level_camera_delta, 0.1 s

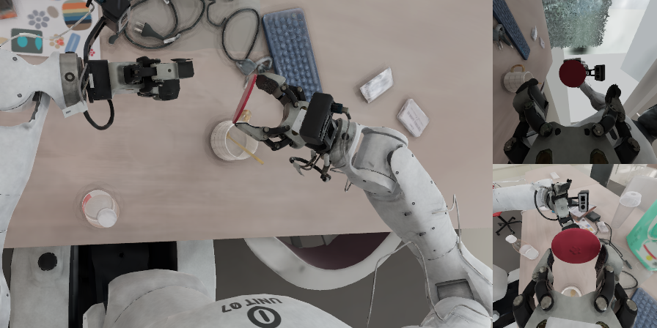R 289 615 63, -87 27 40, 43 4 90, 81. L 188 620 98, 99 -13 10, -13 -99 2, 114. Camera 877, 42 91 -6, 91 -42 0

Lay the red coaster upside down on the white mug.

R485497503503497503460 L508500497497503497499
